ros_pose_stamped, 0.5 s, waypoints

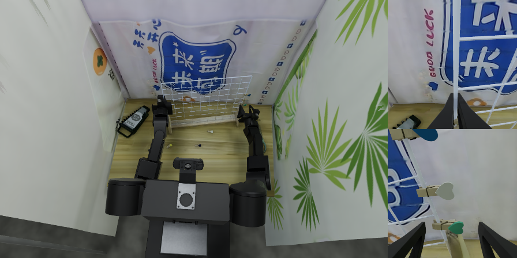R 635 -296 225, 98 19 5, 20 -95 -25, 61. L 568 169 364, 99 6 -14, 6 -100 0, 4. Camera -138 -29 1365, 47 2 -88, 6 -100 1
right_pose: {position: {x: 0.6346, y: -0.2955, z: 0.2249}, orientation: {x: -0.688, y: 0.021, z: -0.708, w: 0.161}}
right_gripper: {position: 0.0610}
left_pose: {position: {x: 0.5683, y: 0.1693, z: 0.3636}, orientation: {x: -0.756, y: -0.021, z: -0.654, w: 0.019}}
left_gripper: {position: 0.0040}

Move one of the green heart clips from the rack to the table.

right_pose: {position: {x: 0.6425, y: -0.2867, z: 0.2202}, orientation: {x: -0.692, y: 0.018, z: -0.703, w: 0.165}}
right_gripper: {position: 0.0621}
left_pose: {position: {x: 0.5682, y: 0.1695, z: 0.3636}, orientation: {x: -0.756, y: -0.022, z: -0.654, w: 0.019}}
left_gripper: {position: 0.0000}
